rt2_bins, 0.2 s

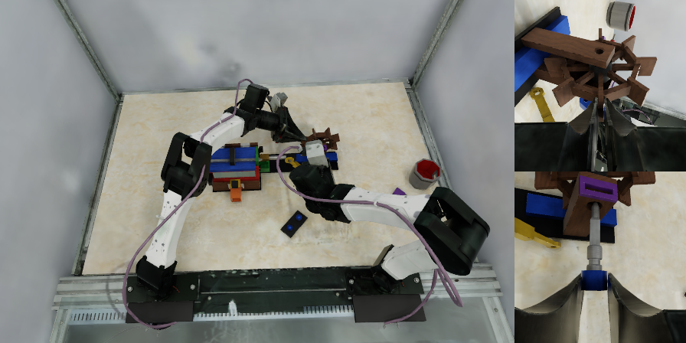R 296 -164 105, 88 -19 -44, -4 -94 34, 24. L 418 -113 124, -2 -93 -37, 1 -37 93, 5. Camera -194 7 963, 51 2 -86, -2 -100 -4

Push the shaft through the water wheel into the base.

0 128 128 128 128 128 128 217 128 128 127 128 128 128 255
